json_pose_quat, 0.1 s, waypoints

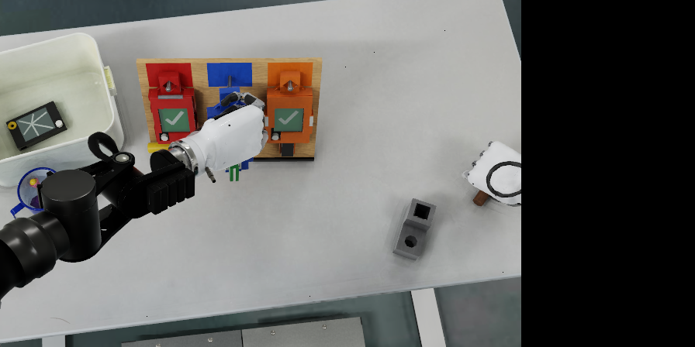R 445 -414 10, -10 9 -99, 66 75 0, 17, tips -63 124 174, -72 164 191, -67 123 143, -86 121 132, -107 126 124. L 530 13 160, 55 7 -83, 4 -100 -6, 70, tips 29 97 190, 30 197 197, 40 128 150, 61 130 141, 81 136 135. Camera 92 -1 1117, 35 -3 -94, -8 -100 0
{"right": {"position": [0.445, -0.414, 0.010], "rotation": [0.064, -0.352, -0.934, -0.023], "gripper": 0.017, "thumb": [-0.063, 0.124, 0.174], "index": [-0.072, 0.164, 0.191], "middle": [-0.067, 0.123, 0.143], "ring": [-0.086, 0.121, 0.132], "little": [-0.107, 0.126, 0.124]}, "left": {"position": [0.530, 0.013, 0.160], "rotation": [0.033, -0.957, -0.012, -0.288], "gripper": 0.070, "thumb": [0.029, 0.097, 0.190], "index": [0.030, 0.197, 0.197], "middle": [0.040, 0.128, 0.150], "ring": [0.061, 0.130, 0.141], "little": [0.081, 0.136, 0.135]}}

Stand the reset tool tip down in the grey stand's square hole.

{"right": {"rotation": [0.063, -0.350, -0.934, -0.024], "gripper": 0.000}, "left": {"position": [0.540, 0.012, 0.156], "rotation": [0.033, -0.957, -0.013, -0.287], "gripper": 0.052, "thumb": [0.029, 0.096, 0.190]}}
